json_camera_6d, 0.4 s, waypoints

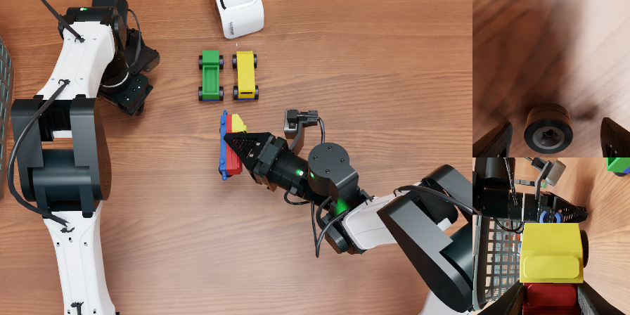R -5 -22 855, -85 -42 32, 19 32 93, 31. L -210 -102 982, -2 36 93, 87 47 -16, 55. Camera 916, 2 -33 -94
{"right": {"position": [-0.005, -0.022, 0.855], "rotation": [0.496, -0.847, 0.191, 0.189, 0.320, 0.928], "gripper": 0.031}, "left": {"position": [-0.210, -0.102, 0.982], "rotation": [0.493, -0.809, 0.320, 0.870, 0.465, -0.165], "gripper": 0.055}}

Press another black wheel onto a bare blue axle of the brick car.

{"right": {"position": [-0.004, -0.020, 0.857], "rotation": [0.495, -0.847, 0.193, 0.193, 0.324, 0.926], "gripper": 0.000}, "left": {"position": [-0.213, -0.105, 0.978], "rotation": [0.491, -0.814, 0.309, 0.871, 0.468, -0.152], "gripper": 0.056}}
